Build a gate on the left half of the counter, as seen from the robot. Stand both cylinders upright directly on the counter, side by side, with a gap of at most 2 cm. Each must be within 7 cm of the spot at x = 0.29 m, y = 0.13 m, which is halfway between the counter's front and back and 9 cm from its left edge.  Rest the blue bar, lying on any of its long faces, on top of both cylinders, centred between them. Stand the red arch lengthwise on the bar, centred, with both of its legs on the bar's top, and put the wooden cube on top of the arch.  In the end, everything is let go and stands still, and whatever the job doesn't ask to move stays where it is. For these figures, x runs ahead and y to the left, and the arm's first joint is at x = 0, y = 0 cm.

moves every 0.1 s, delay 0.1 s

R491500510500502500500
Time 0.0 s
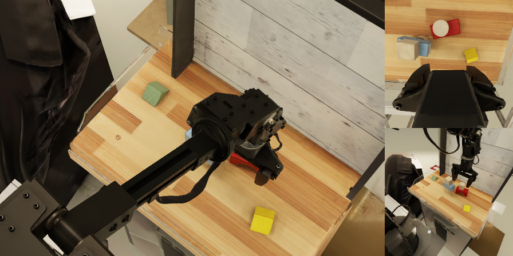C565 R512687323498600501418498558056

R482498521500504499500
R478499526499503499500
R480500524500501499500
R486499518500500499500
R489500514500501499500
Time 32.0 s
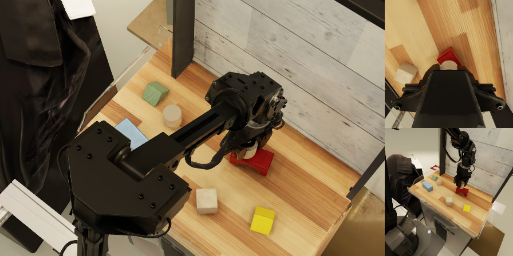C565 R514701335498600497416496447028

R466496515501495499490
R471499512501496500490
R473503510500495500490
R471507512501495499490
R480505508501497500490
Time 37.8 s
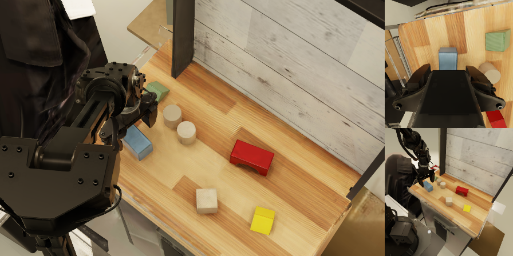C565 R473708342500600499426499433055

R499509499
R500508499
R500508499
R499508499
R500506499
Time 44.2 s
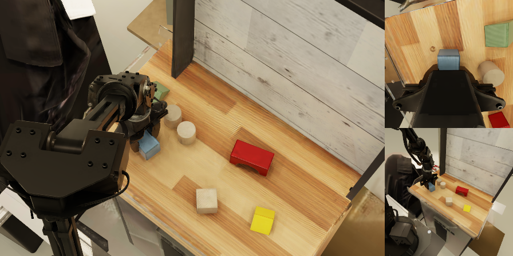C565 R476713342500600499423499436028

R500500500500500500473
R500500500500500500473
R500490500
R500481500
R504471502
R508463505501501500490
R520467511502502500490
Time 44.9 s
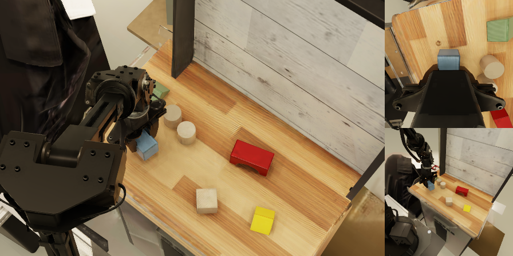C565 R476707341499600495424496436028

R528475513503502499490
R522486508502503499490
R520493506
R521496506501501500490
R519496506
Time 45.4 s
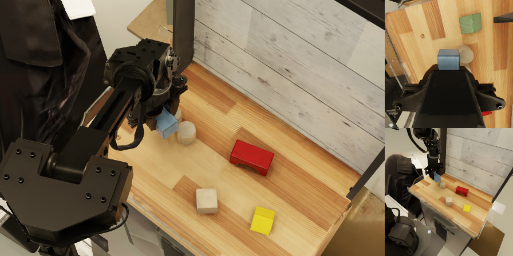C565 R484698345499600499423498436028

R514501504500503500490
R511504504
R511505504
R508502503
R505502502
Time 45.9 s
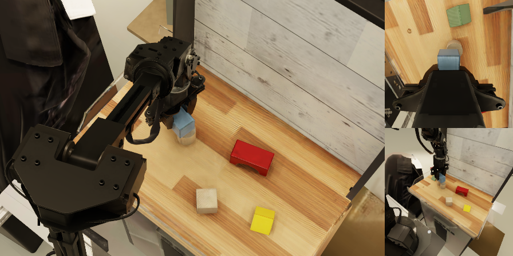C565 R489700346499600497421497438028

R504503503
R503505502
R503506502
R502505501
R502503500
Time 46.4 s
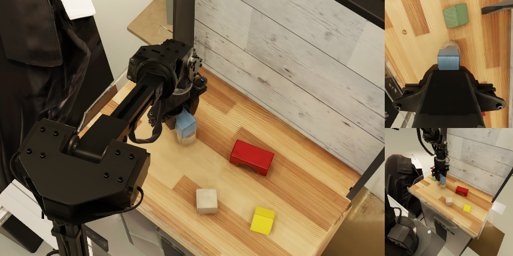C565 R490702347499600498421498438028

R503500501
R502499500
R502499500
R503499500
R502499501
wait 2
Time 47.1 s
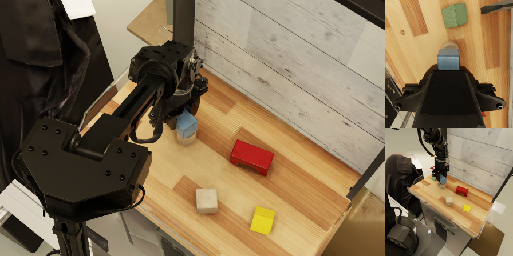C565 R491703347499600498421498438028

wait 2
R500503501
R501505501
R501507500
R500505500
R500503499
hold
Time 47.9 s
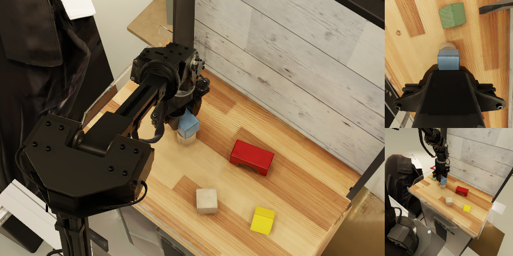C565 R491705348500600499421499438028

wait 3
R499500499500501500528
R500500499499500500528
R500499500500500500523
R500499500500501500505
hold
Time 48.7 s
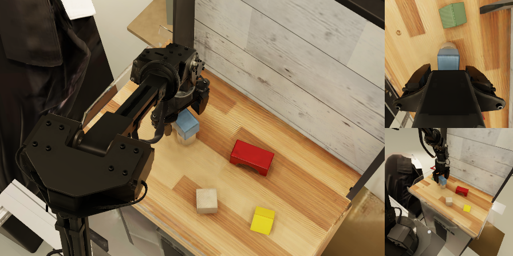C565 R491705347500600499421499438054

hold
R499486500
R500473500
R510474491501494500500
R520476485502488499500
R516487486501494499500
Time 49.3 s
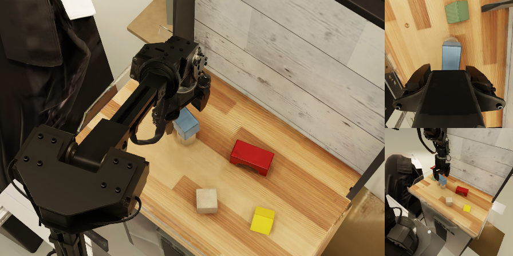C565 R493698345499600498426498433055

R519496486500496499500
R525501482499492500500
R529500480500493500500
R531503484500492500500
R530505489500491500500
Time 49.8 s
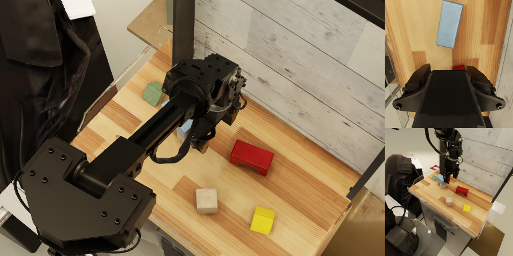C565 R504696337499600498437498422055

R525506493500494500500
R520508497500494499500
R517508500501492499500
R514508500501493500500
R512506500500495500500
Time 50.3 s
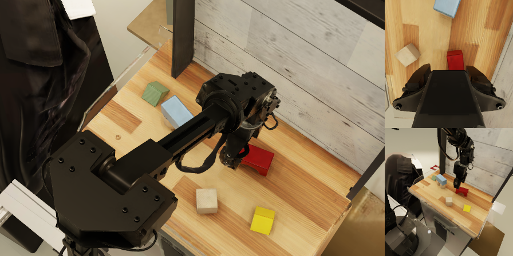C565 R514700333498600498450497413055

R508506501500496500500
R505507501500495499500
R504507501501495499500
R504507501500495500500
R503507500500495500500
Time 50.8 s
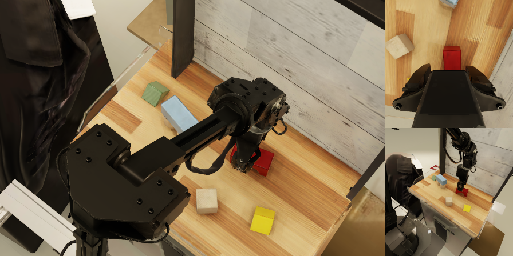C565 R517703333499600498458498409055

R502505500500497500500
R502502500
hold
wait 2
R500507501
R500512501
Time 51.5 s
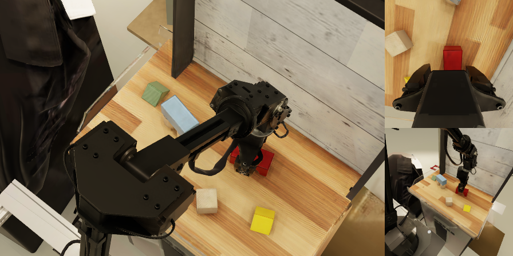C565 R517705333499600498461498408055

R500513500
R499510500
R499509499
R499509498
R498509499
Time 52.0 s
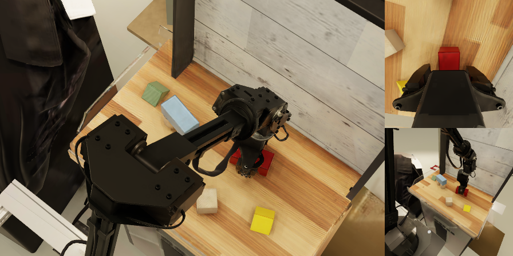C565 R518710334500600499461499408055

R498509499
R498506499
R499504499
R499502499
hold
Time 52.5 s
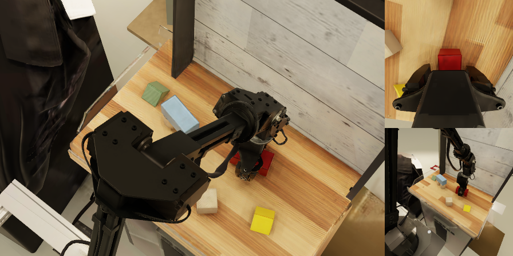C565 R518712334500600499461499408055

hold
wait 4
R499500500500500500460
R499500500500500500460
R500500500500499500460
R500500500500500500471
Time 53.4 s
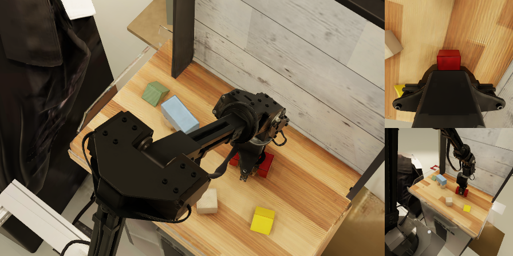C565 R518712334500600499462499408029

R500500500500500500471
R500499500500500500471
R500490500
R500481500
R496467502500506500490
R494454505501512499490
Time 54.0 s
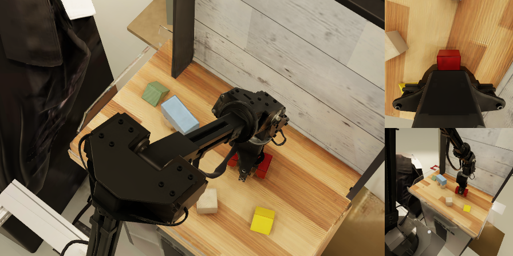C565 R517710332498600496460496408029

R483451514503513498490
R470455521503513498490
R465470521501510499490
R466482521502508499490
R472490516501506499490
